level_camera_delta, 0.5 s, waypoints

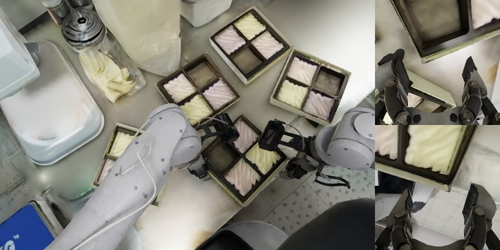R 260 826 150, -24 97 -1, 50 13 86, 80. L 31 827 149, 24 97 -4, 44 -14 -88, 81. Camera 881, 0 96 29, 100 0 0

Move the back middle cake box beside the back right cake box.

R495534502499499500499 L501534503500500501499
